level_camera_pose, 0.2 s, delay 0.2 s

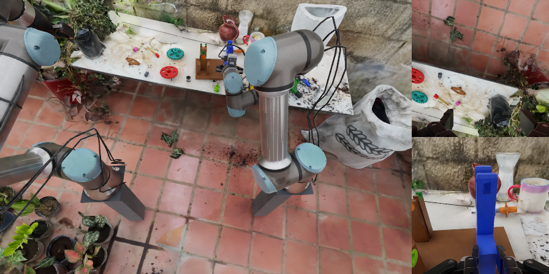R 135 863 918, 3 51 86, 100 4 -6, 26. L -500 548 698, -1 86 51, -100 2 -6, 88. Camera 944, 2 87 50, 100 -2 0
R534716479503551586600504494026 L375637424499586551400502494088

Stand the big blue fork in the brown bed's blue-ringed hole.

R534716479503551586600504494040
